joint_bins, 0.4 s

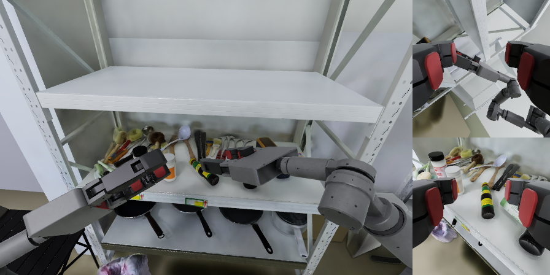R joints 148 -85 39 100 24 -72 -149, 739 -45 180, 72 52 -46, 58 -82 -1, 106. L joints -78 -72 99 -112 59 -45 -140, 559 122 288, 48 -83 28, -63 -11 77, 106. Torso joints 434. Base. Camera 130 0 623, 87 0 -50, 0 -100 1

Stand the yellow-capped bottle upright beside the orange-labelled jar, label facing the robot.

128 128 128 128 128 128 128 255 128 128 128 128 128 128 128 255 128 127 112 128
